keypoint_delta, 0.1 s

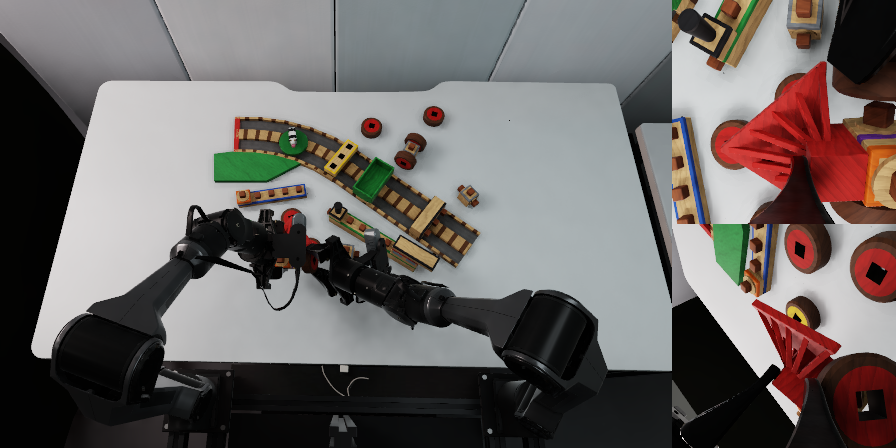R -43 844 258, -68 56 47, 19 76 -62, 51. L -109 837 271, 31 93 19, -2 21 -98, 58. Camera 954, 0 93 37, 100 0 0

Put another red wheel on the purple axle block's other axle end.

R498500501503512490497488509 L500500500500497516500503485
